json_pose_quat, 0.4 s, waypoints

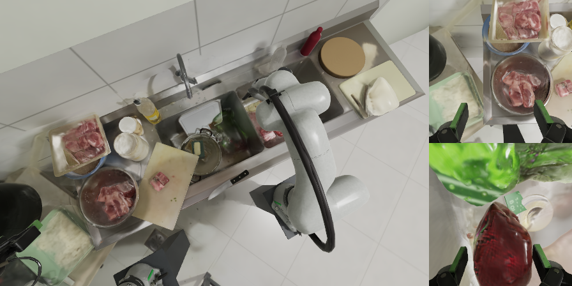R 514 -665 102, -4 -9 -100, -99 16 2, 90. L 351 435 694, 50 -2 -87, -2 -100 0, 91. Camera 209 -92 1282, 19 -10 -98, -46 -89 0
{"right": {"position": [0.514, -0.665, 0.102], "rotation": [0.044, 0.647, -0.761, 0.024], "gripper": 0.090}, "left": {"position": [0.351, 0.435, 0.694], "rotation": [0.005, 0.966, -0.011, 0.259], "gripper": 0.091}}

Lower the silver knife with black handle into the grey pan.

{"right": {"position": [0.513, -0.665, 0.138], "rotation": [0.046, 0.646, -0.762, 0.022], "gripper": 0.091}, "left": {"position": [0.341, 0.398, 0.681], "rotation": [0.001, 0.967, -0.057, 0.246], "gripper": 0.090}}
